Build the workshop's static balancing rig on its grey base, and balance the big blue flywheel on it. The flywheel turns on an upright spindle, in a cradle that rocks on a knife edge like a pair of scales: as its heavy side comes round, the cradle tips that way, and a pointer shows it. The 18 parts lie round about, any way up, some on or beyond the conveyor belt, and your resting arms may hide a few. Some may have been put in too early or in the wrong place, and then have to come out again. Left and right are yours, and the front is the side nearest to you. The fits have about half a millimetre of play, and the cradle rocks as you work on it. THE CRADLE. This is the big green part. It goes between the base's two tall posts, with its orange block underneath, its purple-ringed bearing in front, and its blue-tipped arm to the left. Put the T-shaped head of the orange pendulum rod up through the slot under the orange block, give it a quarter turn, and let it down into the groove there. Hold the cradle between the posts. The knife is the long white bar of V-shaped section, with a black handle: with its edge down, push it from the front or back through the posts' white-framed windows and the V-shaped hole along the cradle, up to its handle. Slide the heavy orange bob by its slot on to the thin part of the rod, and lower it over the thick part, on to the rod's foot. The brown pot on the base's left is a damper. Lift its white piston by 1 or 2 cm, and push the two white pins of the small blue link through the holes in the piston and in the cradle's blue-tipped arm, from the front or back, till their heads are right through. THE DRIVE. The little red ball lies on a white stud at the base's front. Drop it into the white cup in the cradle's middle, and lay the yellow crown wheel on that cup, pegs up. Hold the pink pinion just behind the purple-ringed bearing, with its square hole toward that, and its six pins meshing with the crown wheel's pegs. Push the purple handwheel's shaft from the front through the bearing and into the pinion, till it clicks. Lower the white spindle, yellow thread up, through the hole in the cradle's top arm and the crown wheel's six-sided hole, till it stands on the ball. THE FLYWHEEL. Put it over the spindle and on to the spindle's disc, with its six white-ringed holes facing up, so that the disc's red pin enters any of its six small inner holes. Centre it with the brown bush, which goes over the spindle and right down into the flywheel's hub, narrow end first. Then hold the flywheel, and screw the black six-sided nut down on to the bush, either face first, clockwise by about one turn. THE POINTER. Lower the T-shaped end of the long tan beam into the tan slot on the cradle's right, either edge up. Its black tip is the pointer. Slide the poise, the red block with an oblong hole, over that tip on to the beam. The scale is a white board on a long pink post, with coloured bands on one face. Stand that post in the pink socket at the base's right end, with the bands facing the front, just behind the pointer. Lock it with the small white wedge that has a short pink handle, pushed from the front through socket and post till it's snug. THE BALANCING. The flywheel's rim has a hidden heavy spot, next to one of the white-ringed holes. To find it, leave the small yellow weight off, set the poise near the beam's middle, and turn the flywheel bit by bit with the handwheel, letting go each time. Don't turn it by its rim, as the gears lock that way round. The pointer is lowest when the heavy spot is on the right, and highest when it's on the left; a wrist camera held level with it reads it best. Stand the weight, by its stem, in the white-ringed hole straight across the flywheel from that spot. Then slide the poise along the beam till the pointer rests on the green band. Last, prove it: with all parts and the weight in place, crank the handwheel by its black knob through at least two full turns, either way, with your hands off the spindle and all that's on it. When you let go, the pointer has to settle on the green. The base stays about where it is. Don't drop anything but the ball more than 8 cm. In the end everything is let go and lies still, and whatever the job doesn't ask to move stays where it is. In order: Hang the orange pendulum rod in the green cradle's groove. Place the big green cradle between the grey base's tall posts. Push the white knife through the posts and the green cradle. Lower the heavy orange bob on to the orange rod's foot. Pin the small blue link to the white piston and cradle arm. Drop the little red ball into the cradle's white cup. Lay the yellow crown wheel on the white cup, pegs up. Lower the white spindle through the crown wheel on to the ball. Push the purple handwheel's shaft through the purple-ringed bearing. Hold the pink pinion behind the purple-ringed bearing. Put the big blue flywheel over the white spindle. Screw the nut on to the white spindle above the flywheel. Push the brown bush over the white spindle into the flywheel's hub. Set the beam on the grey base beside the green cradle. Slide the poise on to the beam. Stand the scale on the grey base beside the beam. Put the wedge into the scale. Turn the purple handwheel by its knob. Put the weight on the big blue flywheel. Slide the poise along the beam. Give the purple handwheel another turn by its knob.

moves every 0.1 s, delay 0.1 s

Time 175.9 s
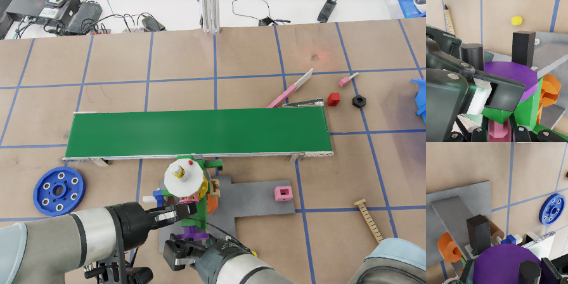C566 R482641259449578537415448494072 L483640273563571532426567496022

R500500503
R500500503
R500500503
R500500503
R500499503
R500499503
R501499503
R501499503
R501499503
R501500503
R500500503
R501500502500501500514 L501500500499500500514
R501500501500501500514 L501500500499500500511
R501499501500501500514 L501500500499500500511
